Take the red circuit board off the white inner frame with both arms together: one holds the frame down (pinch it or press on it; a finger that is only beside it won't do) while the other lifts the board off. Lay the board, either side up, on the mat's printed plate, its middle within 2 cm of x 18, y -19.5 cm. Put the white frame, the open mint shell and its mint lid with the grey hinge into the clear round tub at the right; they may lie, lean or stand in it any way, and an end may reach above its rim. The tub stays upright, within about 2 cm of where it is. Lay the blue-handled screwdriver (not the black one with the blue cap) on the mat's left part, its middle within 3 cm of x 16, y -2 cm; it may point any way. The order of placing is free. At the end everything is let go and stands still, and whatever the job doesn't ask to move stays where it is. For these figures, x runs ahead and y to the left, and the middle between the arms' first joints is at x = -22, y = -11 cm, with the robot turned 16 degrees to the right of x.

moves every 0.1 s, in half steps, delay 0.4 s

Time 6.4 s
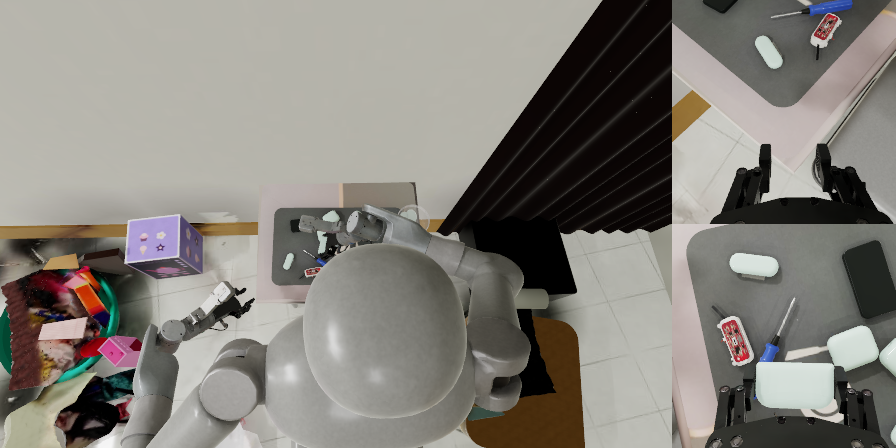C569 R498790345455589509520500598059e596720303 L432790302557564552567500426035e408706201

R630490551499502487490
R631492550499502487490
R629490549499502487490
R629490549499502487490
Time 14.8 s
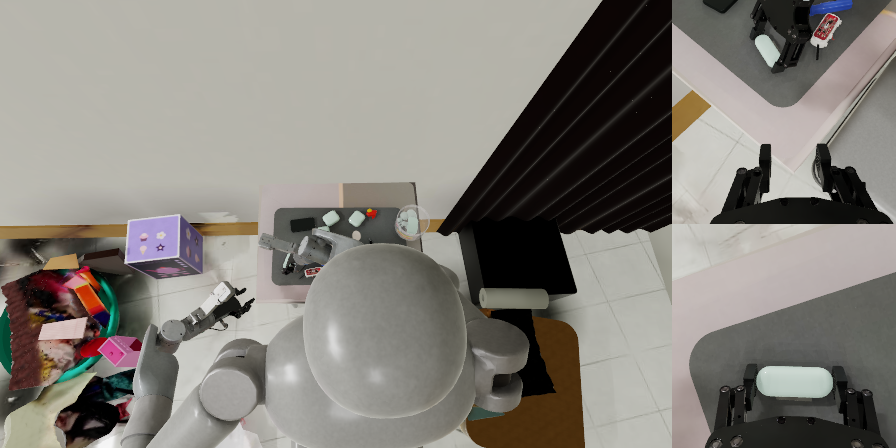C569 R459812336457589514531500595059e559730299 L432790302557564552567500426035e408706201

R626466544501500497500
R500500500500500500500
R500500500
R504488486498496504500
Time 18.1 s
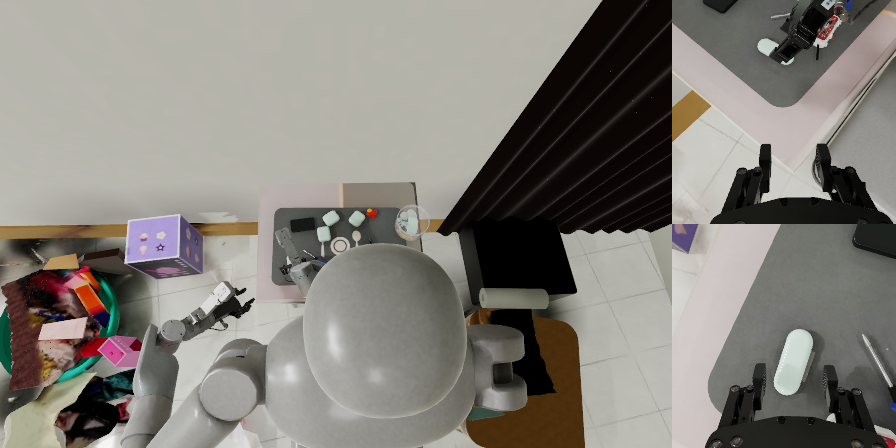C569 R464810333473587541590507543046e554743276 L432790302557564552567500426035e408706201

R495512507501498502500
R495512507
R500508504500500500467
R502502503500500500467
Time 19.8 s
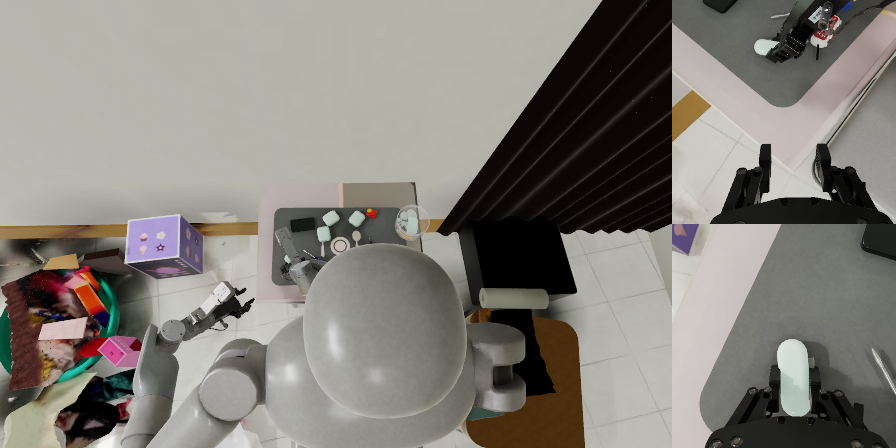C569 R463813335472587541590508544021e555741281 L432790302557564552567500426035e408706201

R591434531503484501490e600496531
R622462548504482495490
R624478545503480498490
R630488546505478497490
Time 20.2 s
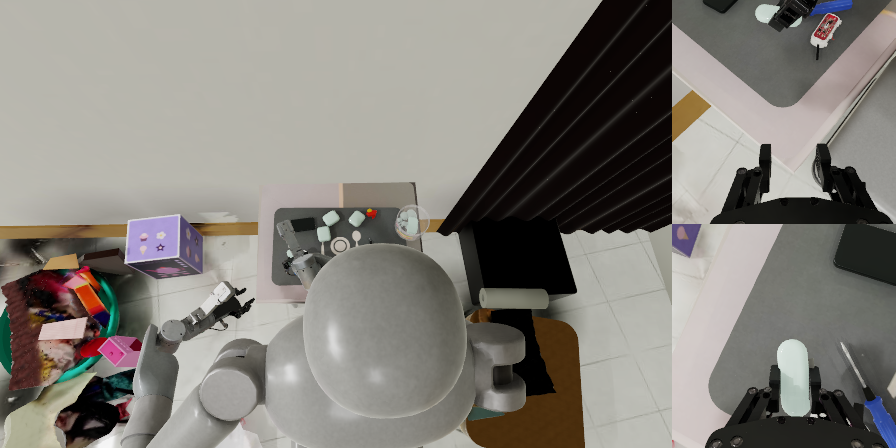C569 R468798336470587539588509547021e564741282 L432790302557564552567500426035e408706201

R632490547504478495490
R632488547504480495490
R632488547506480494490
R634490546505478493490e608406520
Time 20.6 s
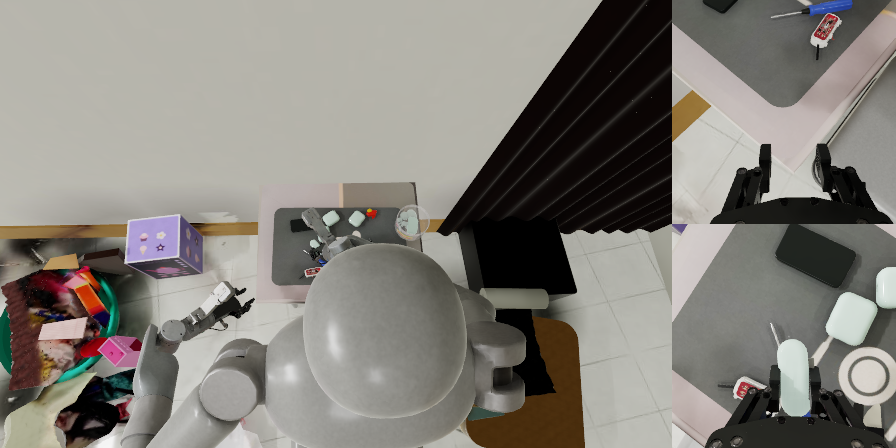C569 R493793344465587535579507560021e587737288 L432790302557564552567500426035e408706201

R633490549503478494490e595402513
R635486552506480494490
R635488548504480495490
R633490544503480494490
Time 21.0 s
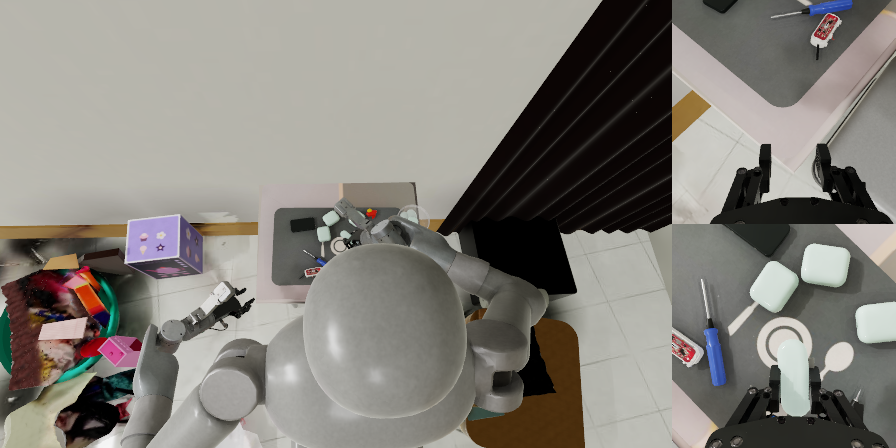C569 R518791351461587530568505573021e610723291 L432790302557564552567500426035e408706201

R632490547503482494490
R618504542502482496490
R607516538504484495490
R574538525502492495490
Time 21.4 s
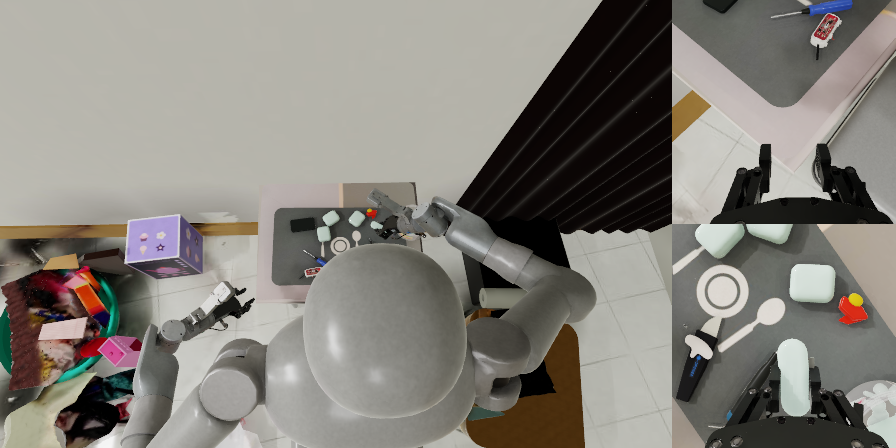C569 R544789360458587525555503584021e624707291 L432790302557564552567500426035e408706201

R546556516
R515558503
R507552496e485530502
R501534497e490524499
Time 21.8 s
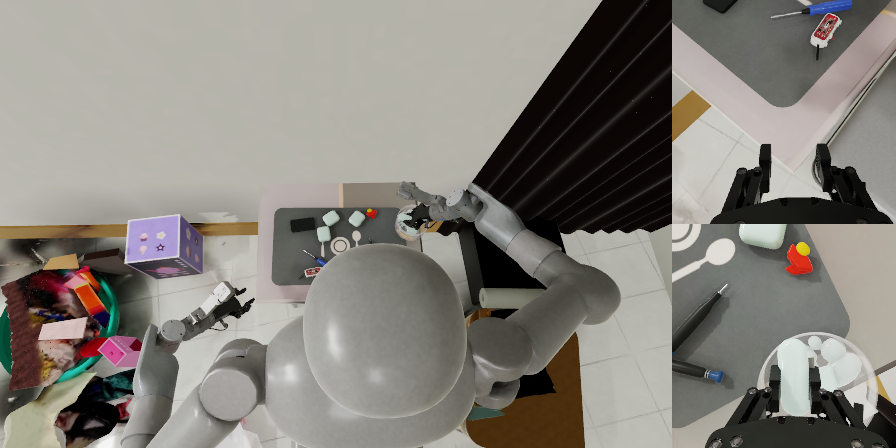C569 R565792367458588522546499589021e627701291 L432790302557564552567500426035e408706201

R497524495
R496512498500500500514
R497504499500500500513
R500502500500500500510
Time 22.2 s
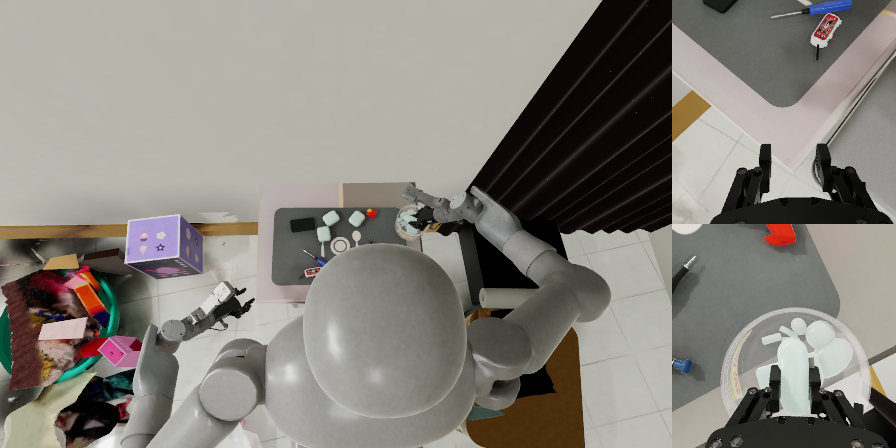C569 R567802368458588522546500589021e625704291 L432790302557564552567500426035e408706201

hold
hold
hold
hold
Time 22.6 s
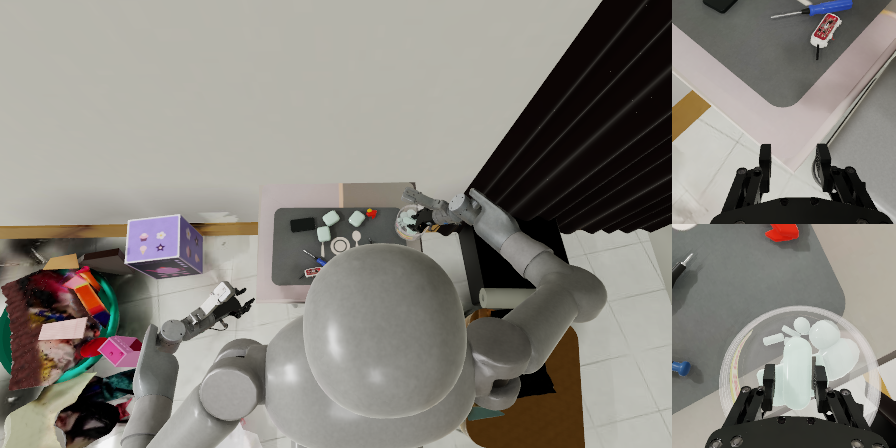C569 R567803368458588522546500589032e625705291 L432790302557564552567500426035e408706201

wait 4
R500482500
R500466500
R478436489
R455418473
R421446450503502505500
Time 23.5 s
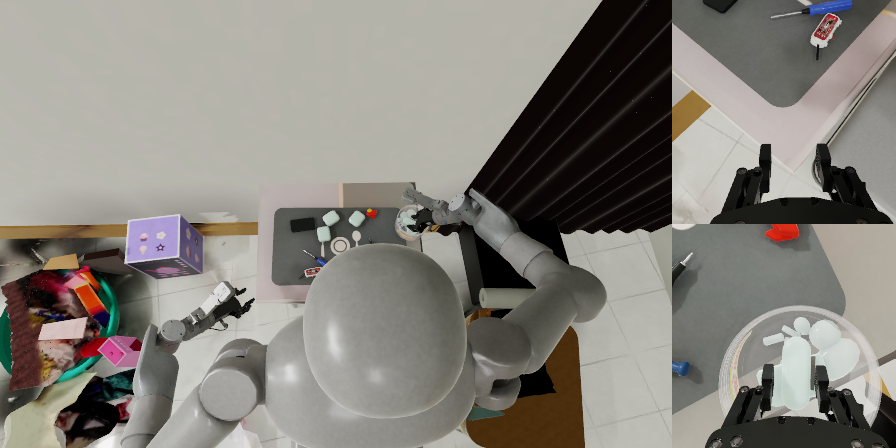C569 R567803367458588521545500589033e626704291 L432790302557564552567500426035e408706201

R401486434503504505500
R390512415500504504500
R386514415500504504500
R386516413498502505500e472564483
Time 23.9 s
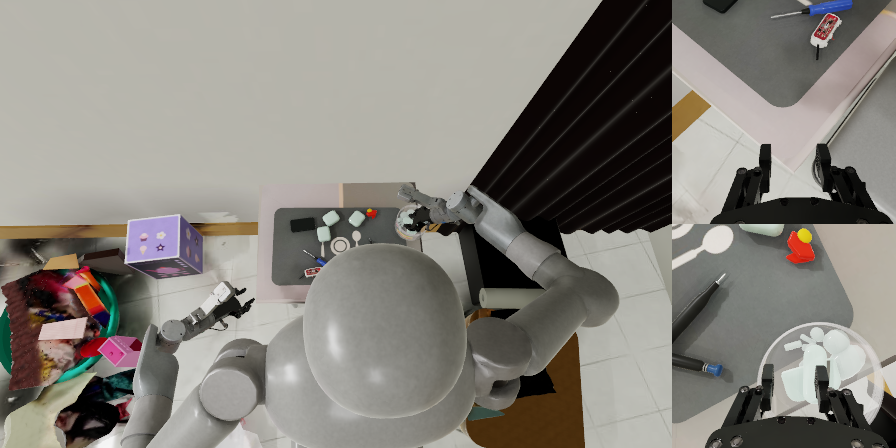C569 R558790363458588524547499588033e628703289 L432790302557564552567500426035e408706201

R385514414499502507500e462574482
R385516414499504507500
R384516412498504505500
R387524422498504505500
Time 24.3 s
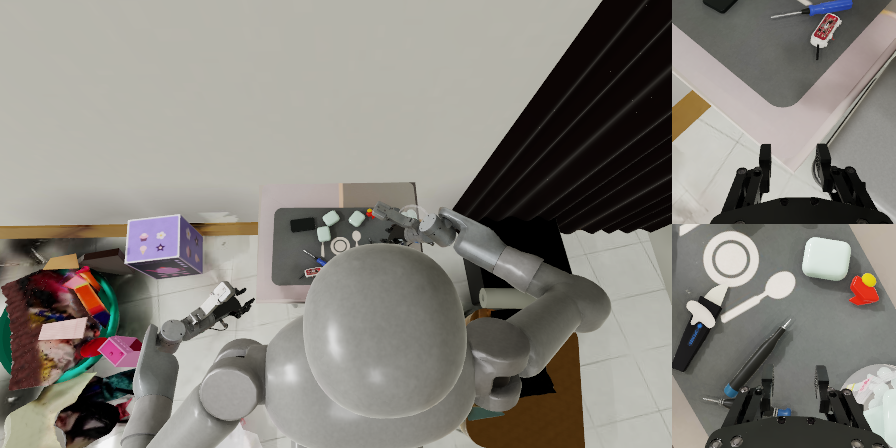C569 R536792348458587527551498586033e625711286 L432790302557564552567500426035e408706201

R389532429498504505500
R414544457
R435552479498502504500
R467542503
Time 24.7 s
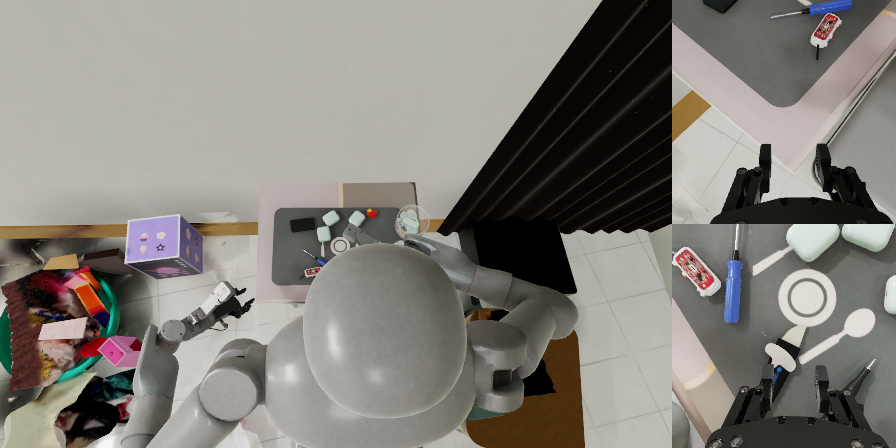C569 R514796333456584530554498584033e615725283 L432790302557564552567500426035e408706201

R482530501
R493514504
R498504501
hold
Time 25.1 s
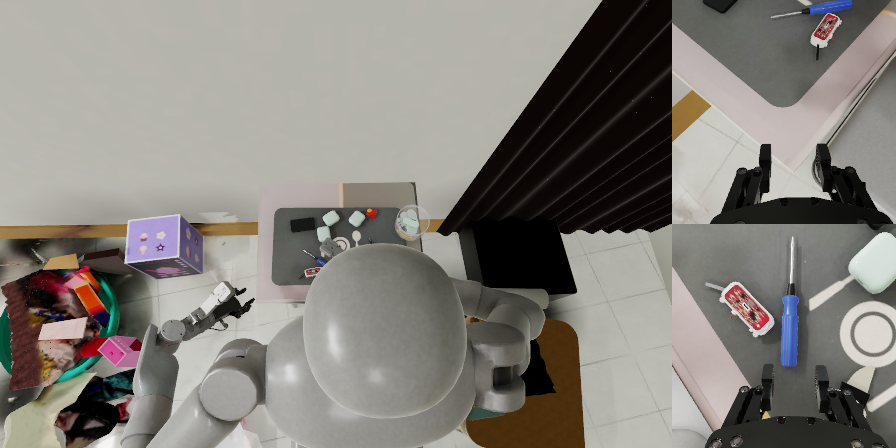C569 R500805328455584531556500583033e604734282 L432790302557564552567500426035e408706201

hold
hold
R494512506
R487522510
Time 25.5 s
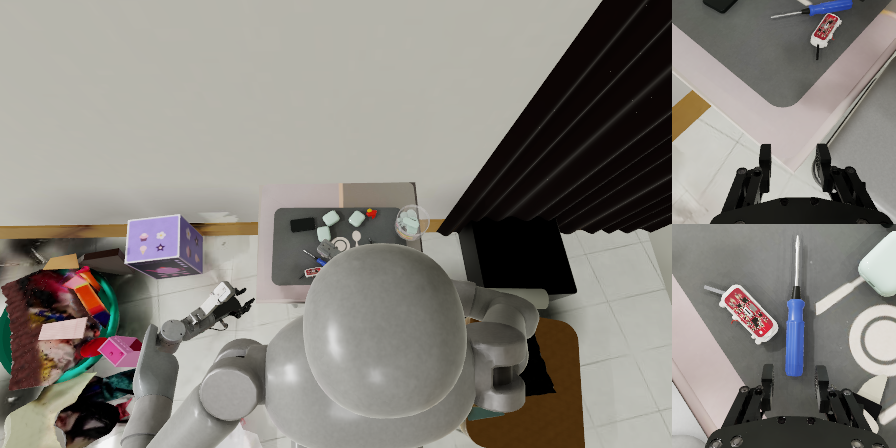C569 R499807328455584530556500583033e602735283 L432790302557564552567500426035e408706201

R490518506
R491514505
R492516507
R492514507
R492512507
R491512505
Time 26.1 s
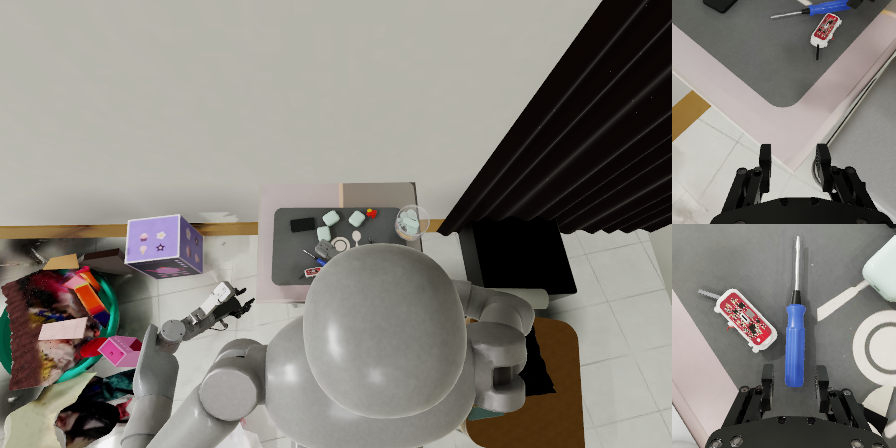C569 R497810329455584531556500583033e599736284 L432790302557564552567500426035e408706201

R495508503
R497508502502502499500
R493510504
R495508498
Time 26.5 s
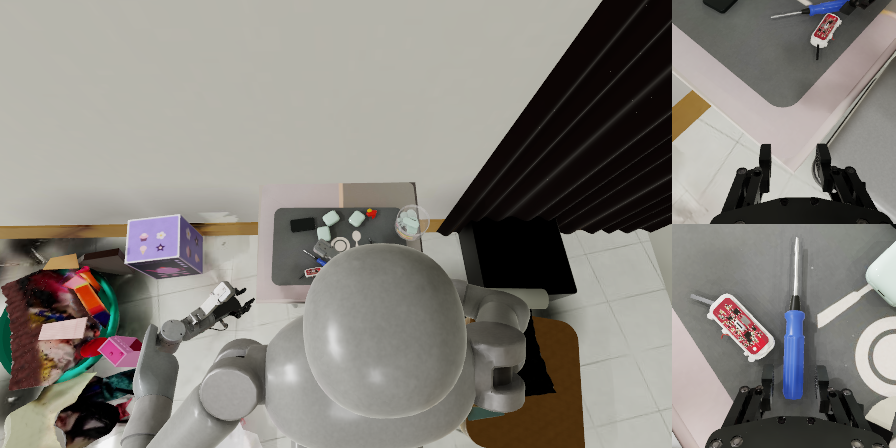C569 R496813331455584531556500583033e597736284 L432790302557564552567500426035e408706201

R499502498500500500476
R499500498500500500476
R499502498498500501485
R501502497498500501493
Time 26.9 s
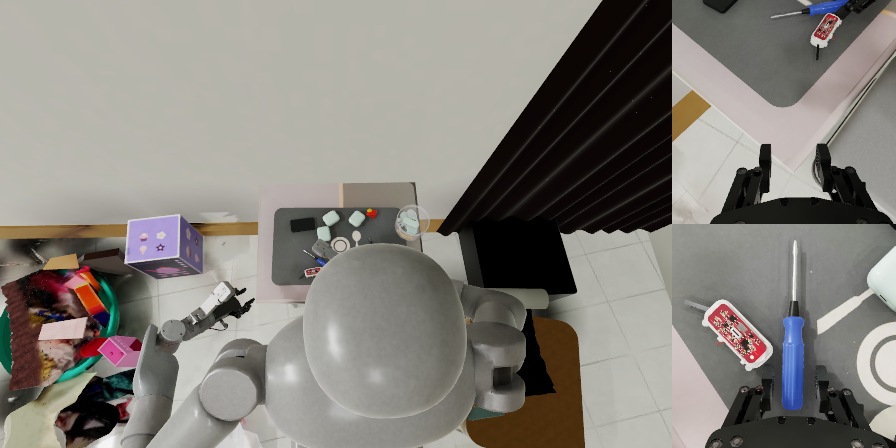C569 R495815331455584532557499582033e596737284 L432790302557564552567500426035e408706201

R502502499500500500493
R502500499500500500493
hold
hold
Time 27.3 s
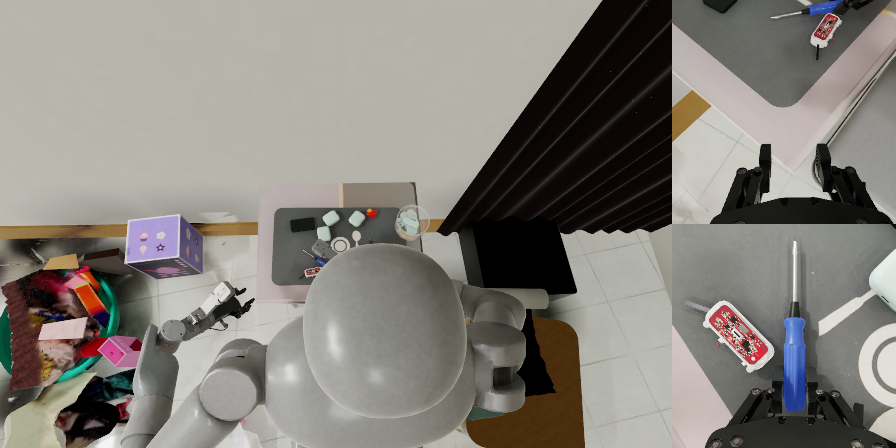C569 R495815331455584532557500582017e596737284 L432790302557564552567500426035e408706201

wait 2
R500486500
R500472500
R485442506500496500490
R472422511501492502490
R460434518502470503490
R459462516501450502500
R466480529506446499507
